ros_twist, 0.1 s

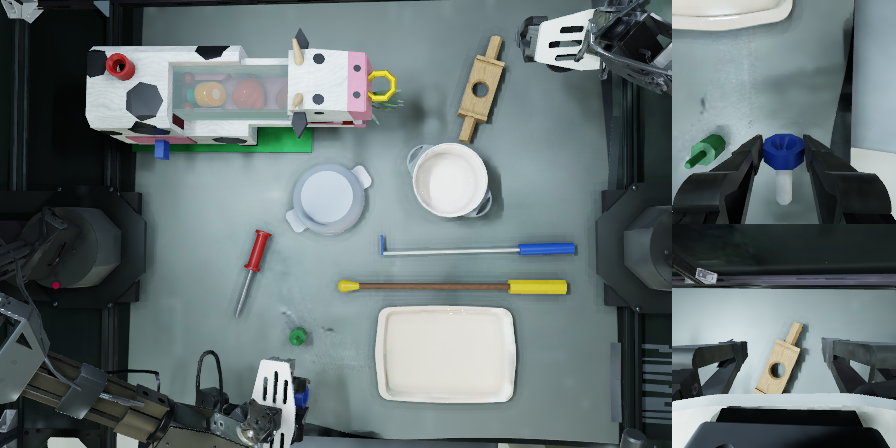R 286 -238 176, 50 26 -82, 11 -97 -23, 62. L -233 98 58, -1 -22 -98, -100 6 0, 33. Camera 9 3 859, 3 5 -100, 0 -100 -5

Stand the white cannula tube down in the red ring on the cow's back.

right_twist: {linear: {x: 0.000, y: 0.000, z: 0.000}, angular: {x: 0.00, y: 0.00, z: 0.00}}
right_gripper: {position: 0.062}
left_twist: {linear: {x: 0.138, y: -0.009, z: 0.118}, angular: {x: -0.69, y: 0.03, z: -0.07}}
left_gripper: {position: 0.000}
